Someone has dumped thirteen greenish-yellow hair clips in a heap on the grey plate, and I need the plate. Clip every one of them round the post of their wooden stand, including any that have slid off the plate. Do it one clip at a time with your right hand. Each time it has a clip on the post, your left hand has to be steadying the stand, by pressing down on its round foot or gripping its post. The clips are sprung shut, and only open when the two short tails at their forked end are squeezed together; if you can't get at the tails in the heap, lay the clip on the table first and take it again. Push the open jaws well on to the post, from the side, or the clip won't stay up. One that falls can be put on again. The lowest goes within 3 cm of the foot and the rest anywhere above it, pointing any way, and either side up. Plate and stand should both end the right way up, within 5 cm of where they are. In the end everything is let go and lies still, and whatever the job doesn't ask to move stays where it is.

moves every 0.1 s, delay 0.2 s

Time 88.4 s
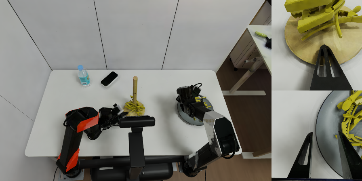C559 R588723366534572560570524432030 L495742351576537554558502418000

R568508522498545506500 L493521494494500505500
R559511519498538505500 L494521494494500506500
R550515517498531504500 L494521494493500506500
R529519510498518502500 L494521494493500506500
R513521505499506500500 L494521494494500506500
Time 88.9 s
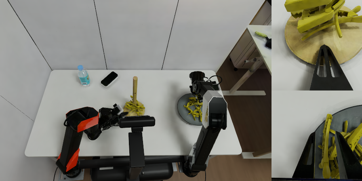C559 R617727375557578525507526404025 L495742351576537554558502418000

R501514501 L494521494494500506500
R500506500 L494521494493500506500
R500501500 L493521494493500506500
L493521494494500506500
L494521494494500505500
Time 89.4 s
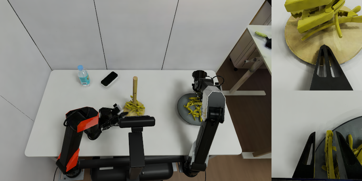C559 R620733376558579521502525403025 L495742351576537554558502418000

L494521494494500505500
L494521494494500506500
L494521493493500506500
L494521494493500506500
R499506501501502498500 L493521494494500506500
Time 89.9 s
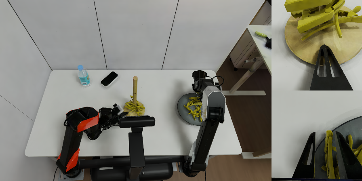C559 R620733376558579521502525403025 L495742351576537554558502418000

R498512501503503495500 L493521494494500506500
R497515500501502497500 L494521494493500506500
R498516499 L494521494493500506500
R499511500 L494521494494500506500
R499509499 L494520494494500505500
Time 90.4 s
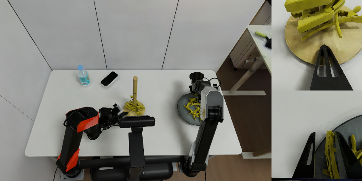C559 R620735377563575522500528404025 L495742351576537554558502418000

R499508499499500501475 L494520494494500505500
R499507499499500501475 L493521494494500506500
R499506500499500501487 L494521494494500506500
R499506499 L494521494494500506500
R499505499 L494521494494500506500
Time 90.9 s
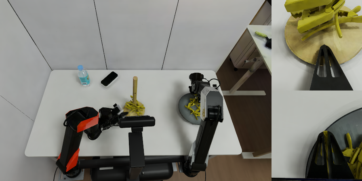C559 R620736377563574522500529404003 L495742351576537554558502418000

R499505499 L493521494494500506500
R499505499 L493522494494500506500
R499505499 L493522494494500505500
R499505499 L494522494494500505500
R499504499 L494522494493500506500
R499504499 L494522493493500506500
R499505499 L494522493493500506500
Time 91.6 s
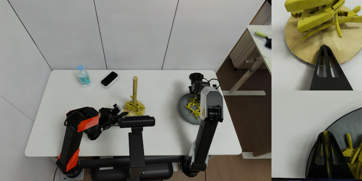C559 R620736377563574522500529404003 L495742351576536554558502418000

R499504499 L494522494493500506500
R499504499 L493522494493500506500
R499489499 L493522494493500506500
R499474499 L494522494493500506500
R483466497502487500497 L494522494493500506500
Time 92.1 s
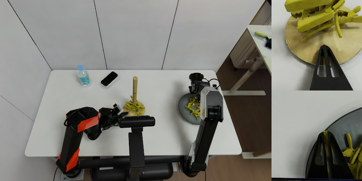C559 R619736376562576521500527404003 L495742351576536554558502418000

R467462496506475500497 L494522493493500506500
R448474488507463501497 L494521493493500506500
R440487485507457501497 L494521494493500506500
R436495480506455501497 L493521494493500506500
R436496480507454501497 L493521494494500506500
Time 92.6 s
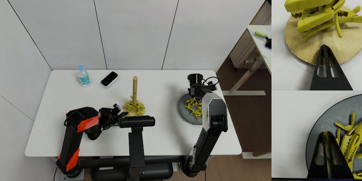C559 R602727373543576549543530415003 L495742351576537554558502418000

R436496480507455501498 L494521494494500506500
R437496480507455501498 L494521493493500506500
R437496481506455502498 L494521494493500506500
R438496481506455502498 L493521494493500506500
R437496482507455502498 L493520494494500506500
